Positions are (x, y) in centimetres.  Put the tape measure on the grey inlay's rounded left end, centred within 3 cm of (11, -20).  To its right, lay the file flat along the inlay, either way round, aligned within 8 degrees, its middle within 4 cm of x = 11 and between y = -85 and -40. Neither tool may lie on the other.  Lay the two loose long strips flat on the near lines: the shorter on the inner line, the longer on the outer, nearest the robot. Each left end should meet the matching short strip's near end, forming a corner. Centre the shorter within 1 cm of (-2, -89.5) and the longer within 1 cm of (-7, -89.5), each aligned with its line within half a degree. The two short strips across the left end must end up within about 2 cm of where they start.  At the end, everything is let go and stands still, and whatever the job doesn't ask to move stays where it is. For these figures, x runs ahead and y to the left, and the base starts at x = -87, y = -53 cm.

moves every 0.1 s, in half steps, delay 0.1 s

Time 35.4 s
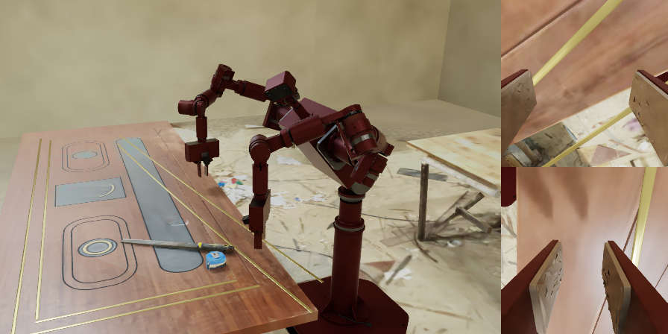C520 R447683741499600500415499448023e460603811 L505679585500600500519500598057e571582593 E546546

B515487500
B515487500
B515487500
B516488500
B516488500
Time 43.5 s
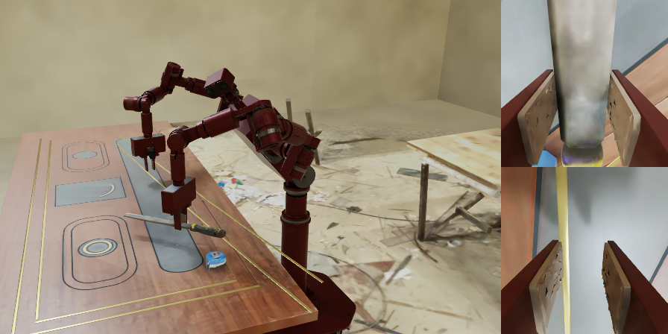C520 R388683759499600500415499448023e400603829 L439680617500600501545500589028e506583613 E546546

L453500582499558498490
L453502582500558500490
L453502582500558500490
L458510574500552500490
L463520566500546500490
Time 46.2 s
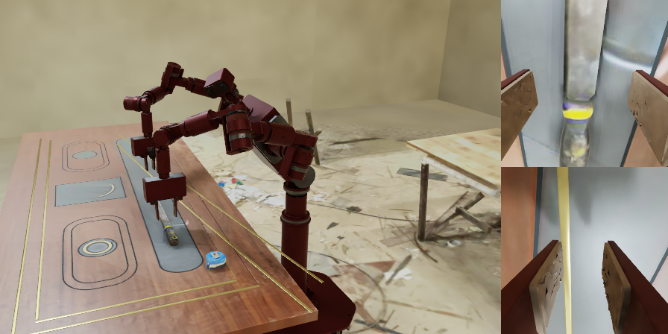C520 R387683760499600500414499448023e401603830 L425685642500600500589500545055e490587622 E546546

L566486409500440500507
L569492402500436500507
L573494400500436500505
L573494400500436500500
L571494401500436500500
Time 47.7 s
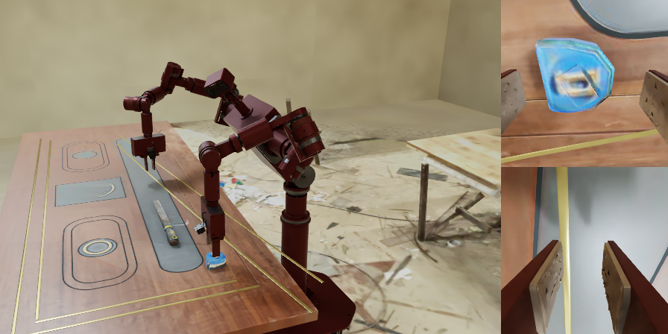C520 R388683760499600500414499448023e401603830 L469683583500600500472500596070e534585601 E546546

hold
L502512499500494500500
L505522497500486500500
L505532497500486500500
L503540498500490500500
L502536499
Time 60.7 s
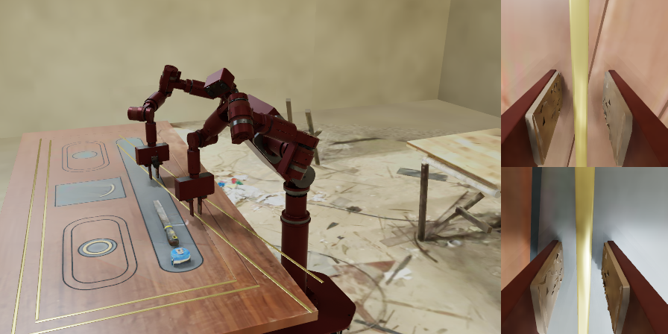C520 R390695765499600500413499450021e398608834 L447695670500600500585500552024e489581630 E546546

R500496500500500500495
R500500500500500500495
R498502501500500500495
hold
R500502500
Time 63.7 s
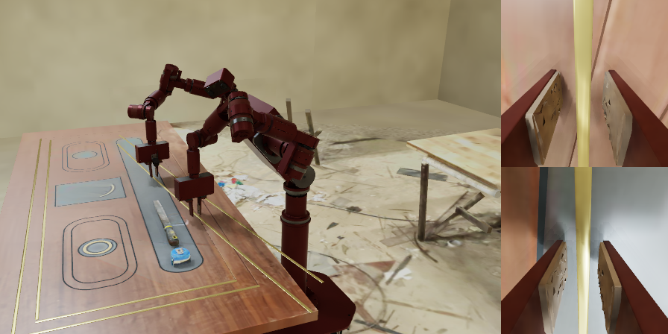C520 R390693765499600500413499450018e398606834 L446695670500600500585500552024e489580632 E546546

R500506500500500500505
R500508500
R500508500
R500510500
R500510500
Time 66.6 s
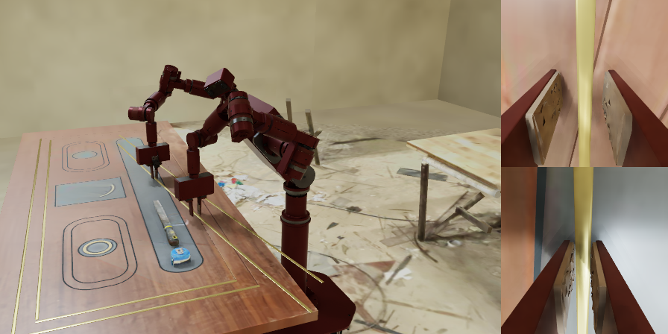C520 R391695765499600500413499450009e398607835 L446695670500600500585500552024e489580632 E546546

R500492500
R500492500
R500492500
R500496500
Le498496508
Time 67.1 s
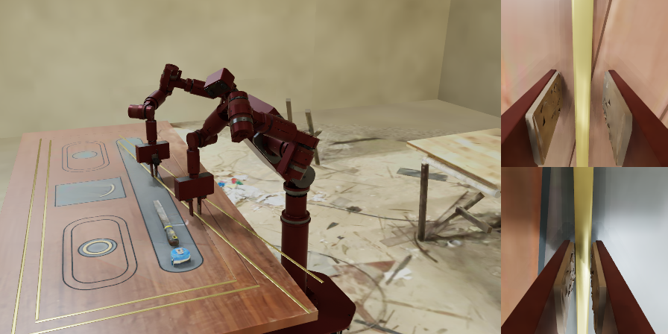C520 R390693766499600500413499450009e398606835 L446695670500600500585500552024e489580632 E546546

Le498496508
hold
hold
hold
L500500500500500500493
L500500500500500500493
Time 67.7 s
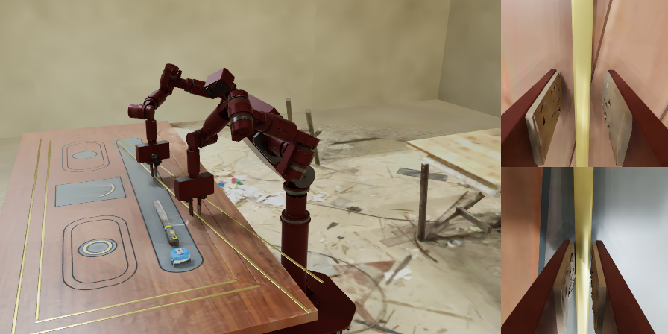C520 R390693766499600500413499450009e398606835 L447695670500600500585500552021e489579633 E546546

L498502501500500500489
L498502501500500500490
L500500500500500500494
L500500500500500500495
L500502500500500500495
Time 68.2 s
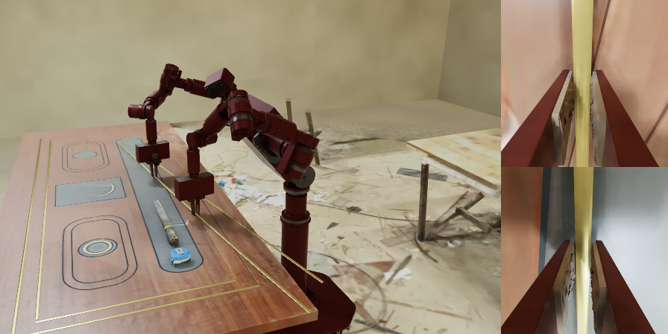C520 R390693766499600500413499450009e398606835 L446695670500600500585500552009e489579633 E546546

hold
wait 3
R500500500500500500514
R500500500500500500514
hold
hold
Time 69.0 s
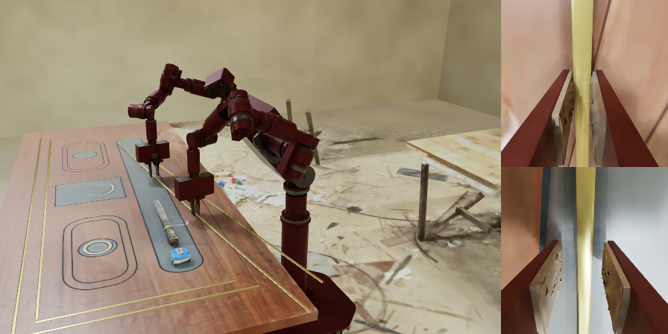C520 R390693765499600500413499450023e399606835 L446695670499600500585500552009e489579633 E546546

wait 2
R510488497
R520474490
R547470477
R568472466500498500500
R591478454
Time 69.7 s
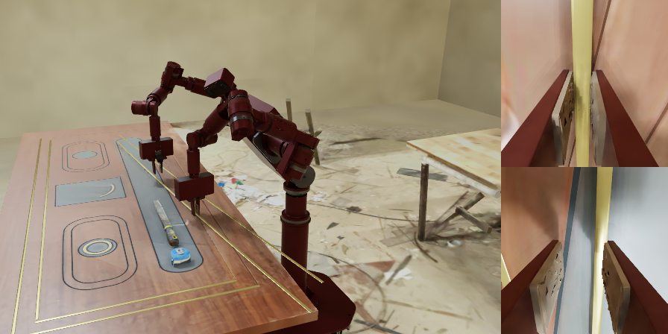C520 R397688762499600500413499451023e401603832 L446695670499600500585500552009e489579633 E546546

R603484447500496500500
R603490447500494500500
R599496452
R574510464
R552522473502496499500
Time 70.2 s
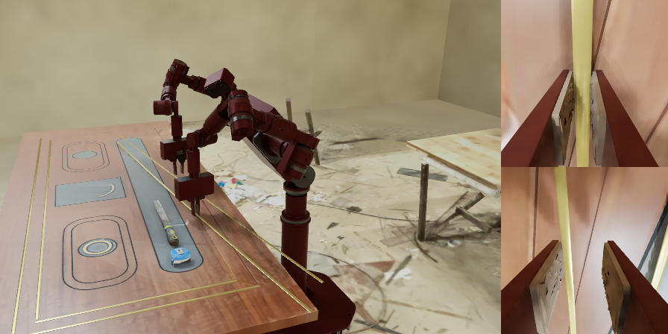C520 R423685749499600500414499448023e407599818 L446695670499600500585500552009e489579633 E546546

R527528486
R510532497
R503520501
R500506500
hold
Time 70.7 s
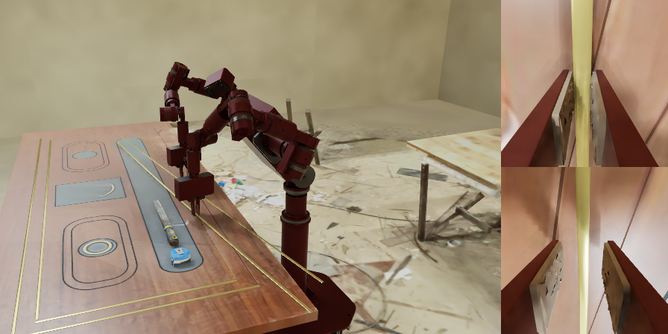C520 R428690747500600500415500447023e409601813 L446695670499600500585500552009e489579633 E546546

hold
R500512500
R500522500
R500524500
R500524500
R501518502
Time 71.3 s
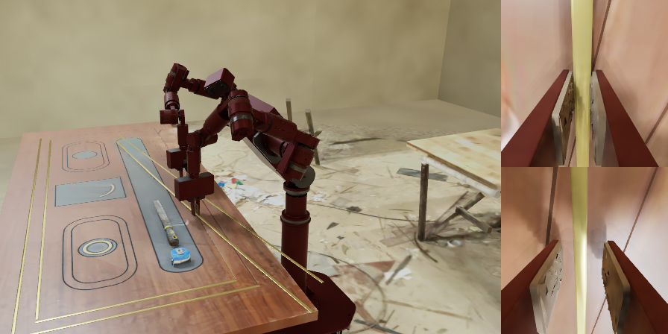C520 R427693746500600500415500447023e408603812 L446695670499600500585500552009e489579633 E546546

R500512500
R500510500
R500508500e490518503
R500506500e490516503
R500504500
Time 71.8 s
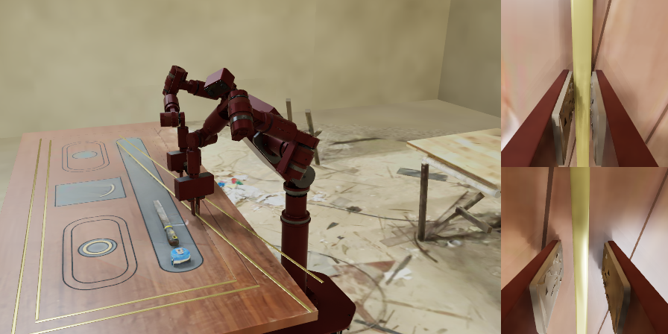C520 R428695747500600500415500447023e407605812 L446695670499600500585500552009e489579633 E546546

R500500500500502500495
R500496500500502500495
R500498500500500500495
R498502501500500500495
R500502500500500500495
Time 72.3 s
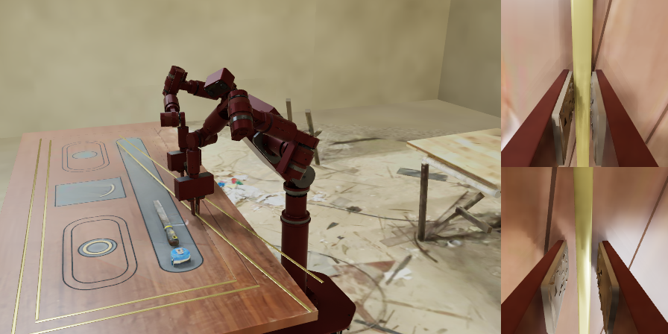C520 R428695747500600500415500447016e407605812 L446695670499600500585500552009e489579633 E546546

hold
R500504500
R500504500e492516502
R500504500e490516503
R499506498
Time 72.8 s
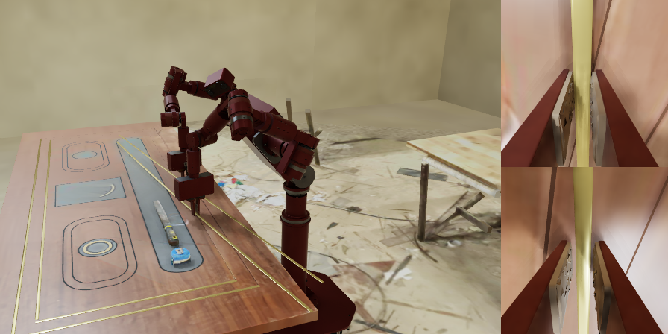C520 R428695747499600500415500447012e407606812 L446695670499600500585500552009e489579633 E546546

R499504498499500498495
R500502500499500498495
R498502501500500500495
R498500501500500500495
R498502501500500500495
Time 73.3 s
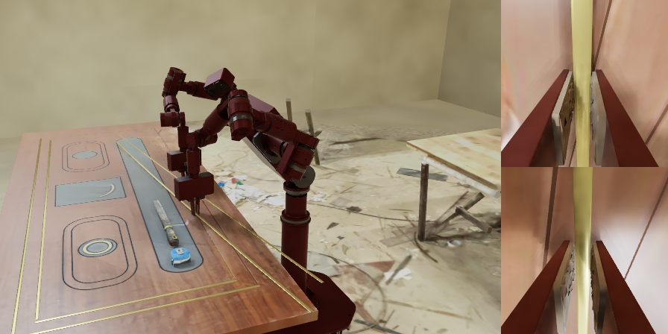C520 R428695747500600500415500447009e406607813 L446695671499600500585500552009e489579633 E546546

R500502500500500500509
hold
hold
hold
R500494500 L500492500
R500486500 L500482500
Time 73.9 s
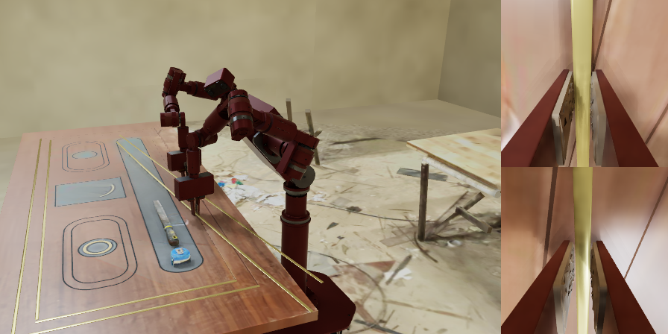C520 R428695747500600500415500447010e406607813 L446695670499600500585500552009e489579633 E546546

R499480503 L496476509
R500478507 L493474516
R498484515500504500500 L487482536499504498491
R496490521500506500500 L482490555
R497496525500506500500 L475496575500506500491
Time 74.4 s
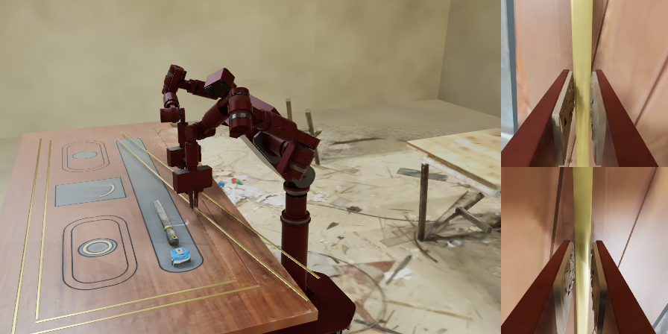C520 R427691749499600500415499448010e406604815 L444689675500600500586501551009e489578636 E546546

R495498531500508500500 L472500585500506500491
R494500534500508500500 L471502587502508499491
R494500534500508500500 L471502587502508499491e457524556
R496500533500508500500 L471502585500506500491
R497500530499508498500 L473504584500506500491
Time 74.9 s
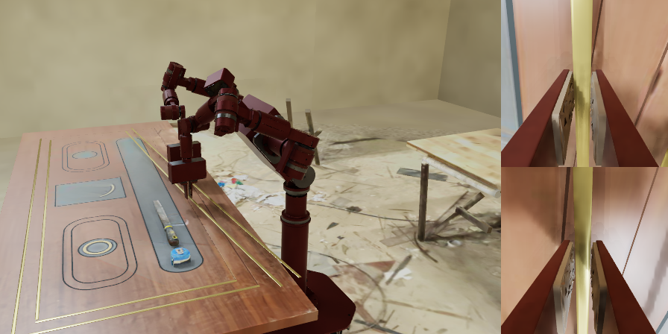C520 R426691757499600500411499454010e404602822 L436689697499600500589501546009e479581651 E546546

R496500528499508498500 L476504577499508498491
R496500528500510500500 L478502572499508498491
R497502525500510500500 L478502569500508500491
R497502523500508500500 L481504565500510500491
R497506518500506500500 L485510549502508499491
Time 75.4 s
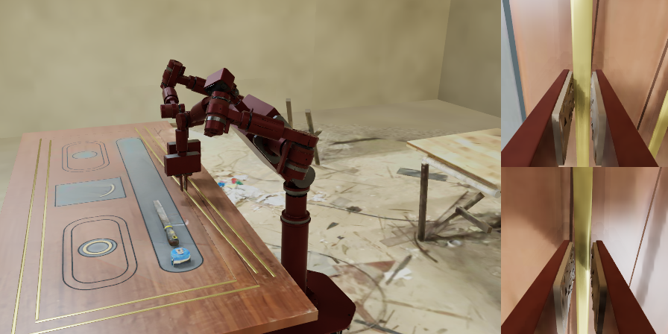C520 R425691764499600499408499462010e402600829 L430689716499600500592501540009e472587666 E546546

R497510514500506500500 L489516537
R500516507 L495522519e493512527
R501520502 L500526507e495508519
R501518502 L499522503
R500514500 L499518503
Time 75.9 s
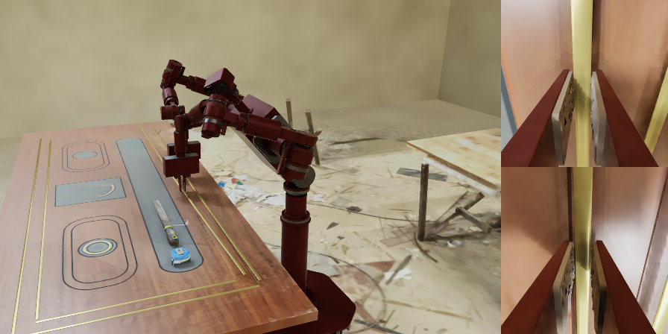C520 R425694767499600499406499465010e401601831 L428694723500600500593500537009e469591673 E546546

R500508500 L501510502
hold
hold
hold
R503502498500502500500 L500502500500504500491
R506502499500504500500 L502502499500508500491
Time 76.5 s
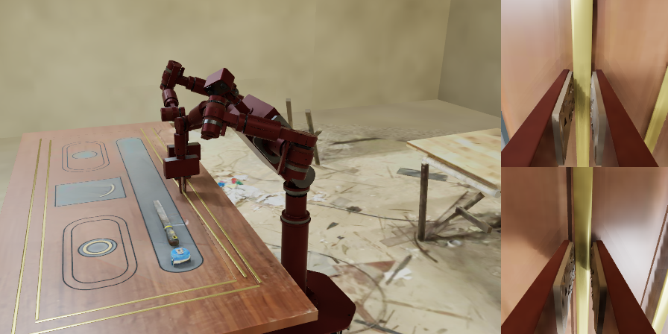C520 R425695767499600499406499465010e401602831 L428695723500600501593500537009e468591673 E546546

R504502500
hold
hold
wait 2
L500500500500498500491
hold
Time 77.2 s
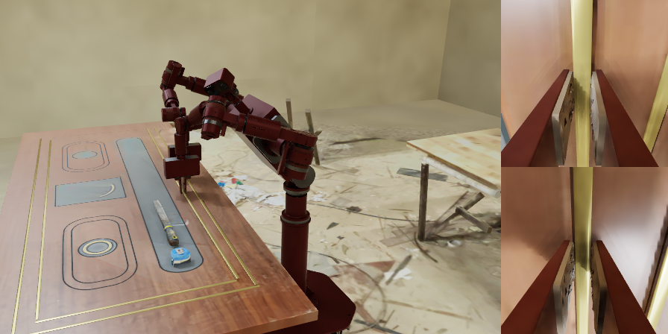C520 R426695767499600499406499467010e401602830 L428695723500600500594500534009e468592673 E546546

hold
hold
hold
R500500500500500500514 L500502500500500500514
R500500500500500500514 L500502500500500500514
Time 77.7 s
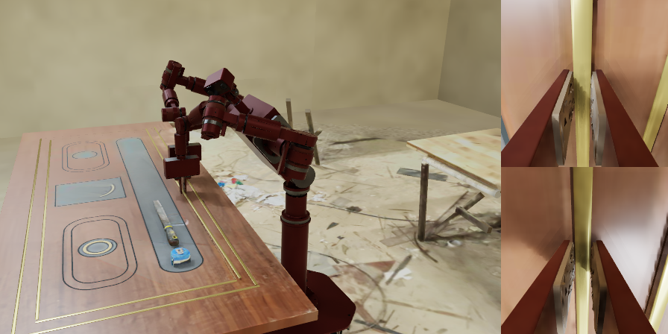C520 R426695767499600499406499467014e401602830 L428695723500600500594500535012e468591673 E546546

L500502500500500500509
hold
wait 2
R499484505 L502484496
R497468511 L504468491
R493454527 L512454474
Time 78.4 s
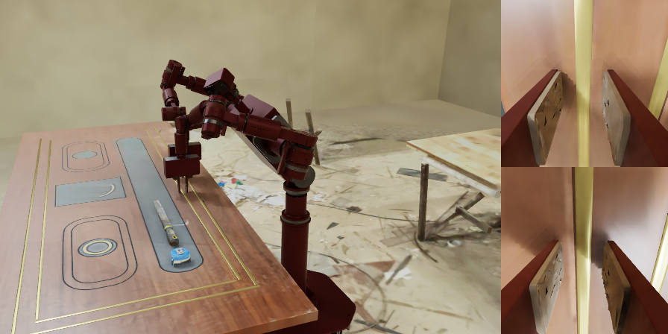C520 R426693767499600500406499467023e402600832 L428694723500600500594500535023e469590671 E546546

R488448542 L520448460
R484446559 L525446445
R483448569 L532446436
R484458563 L530454442
R485464553 L526462450e544458471
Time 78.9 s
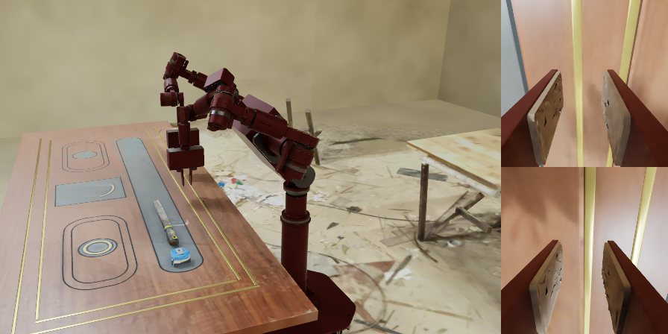C520 R422681781499600500406499467023e403594847 L435681710500600500594500535023e477580661 E546546

R491480528 L514480473e526474493
R497494507 L500494493
R500500500
hold
hold
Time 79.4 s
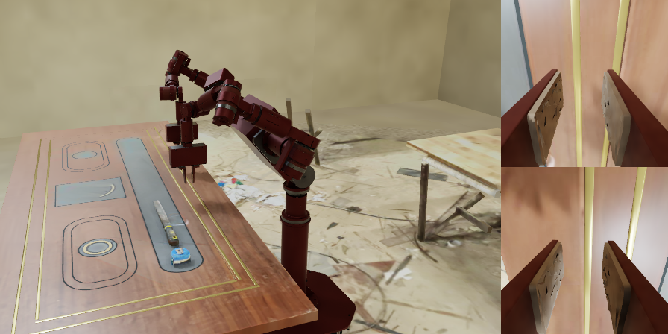C520 R420677786499600500405499467023e404592854 L437677705500600500594500535023e482575657 E546546

hold
hold
hold
hold
hold
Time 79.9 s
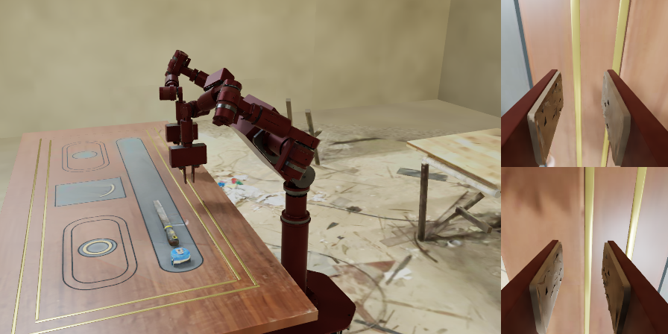C520 R420677786499600500405499467023e404592854 L437677705500600500594500535023e482575657 E546546

hold
hold
hold
hold
hold
